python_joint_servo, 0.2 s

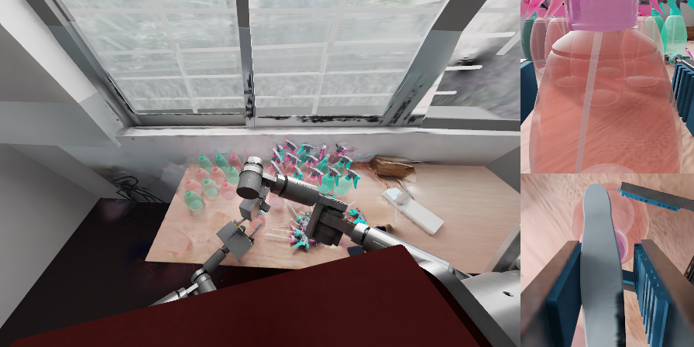R joints 150 -114 31 63 42 -110 20, 318 -49 167, 0 0 -100, -77 63 -1, 24. L joints -79 -91 148 -62 -5 -34 14, 315 -40 93, 57 -82 1, -82 -57 -1, 67. Torso joints 194. Base. Head -11 51. Camera 60 -15 754, 61 -12 -78, -20 -98 0
right.servo_j([2.612, -1.998, 0.540, 1.100, 0.735, -1.928, 0.341])
right.gripper.move(0.024)
left.servo_j([-1.380, -1.588, 2.591, -1.083, -0.083, -0.595, 0.250])
left.gripper.move(0.067)
torso.move(0.194)
base.move(0.000, 0.000, 0.000)
head.move(-0.200, 0.898)

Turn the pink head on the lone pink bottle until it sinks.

right.servo_j([2.609, -2.010, 0.562, 1.089, 0.708, -1.933, 0.741])
right.gripper.move(0.023)
left.gripper.move(0.060)
base.move(0.000, 0.000, 0.001)
head.move(-0.197, 0.897)
